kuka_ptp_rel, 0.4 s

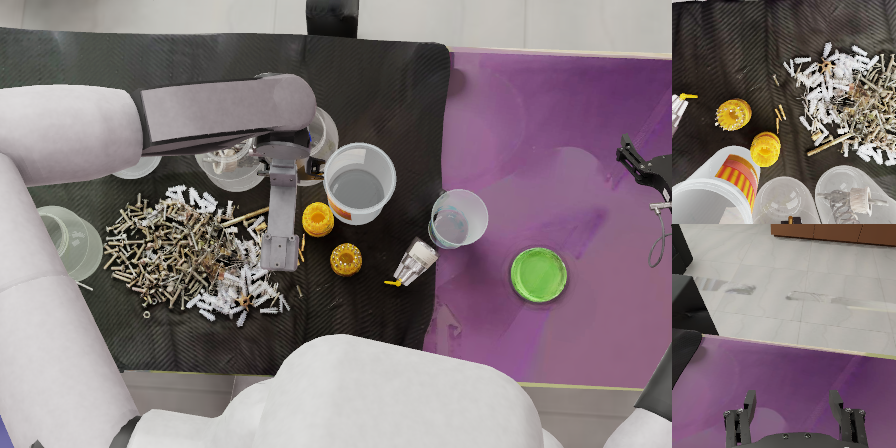R joints -9 8 22 -97 -11 28 41, 474 -316 217, 80 23 -56, 27 -96 0, 70. L joints -80 39 119 -96 24 -19 -56, 347 159 168, -1 0 -100, -12 99 0, 3. Camera 108 55 1270, 17 3 -99, 18 -98 0

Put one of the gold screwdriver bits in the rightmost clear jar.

L: PTP_REL {A1 -4.58, A2 -3.02, A3 -1.50, A4 7.85, A5 -1.01, A6 -13.68, A7 0.62}
L: GRIP(0.8)
